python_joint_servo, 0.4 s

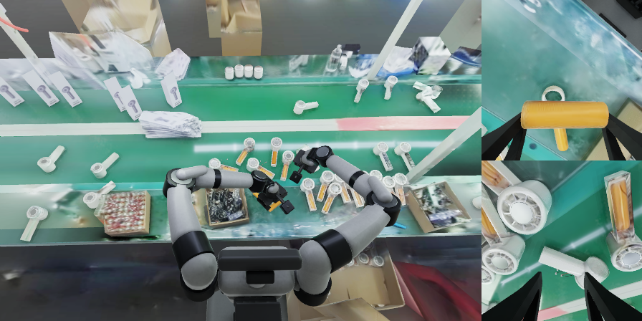R joints -72 54 -79 -88 -32 -17 -58, 483 -260 139, 20 -16 -97, 60 80 -1, 39. L joints -78 16 -91 -102 6 20 -57, 313 -102 118, -14 -14 -98, -62 79 -3, 68. Camera -100 47 1196, 51 -1 -86, -1 -100 1
right.servo_j([-1.255, 0.935, -1.379, -1.537, -0.563, -0.294, -1.021])
right.gripper.move(0.039)
left.servo_j([-1.368, 0.276, -1.597, -1.774, 0.111, 0.358, -0.986])
left.gripper.move(0.068)

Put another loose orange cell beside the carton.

right.gripper.move(0.040)
left.servo_j([-1.397, 0.212, -1.627, -1.757, 0.061, 0.329, -1.020])
left.gripper.move(0.027)
